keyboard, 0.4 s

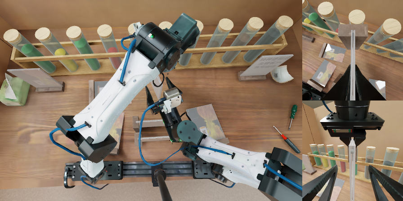R 21 515 221, -37 -12 92, 93 2 37, 71. L -10 480 297, -22 83 51, 93 2 37, 6. Camera 786, 0 95 31, 100 0 0

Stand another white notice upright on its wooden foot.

R> f1 w1 x71 L> x6
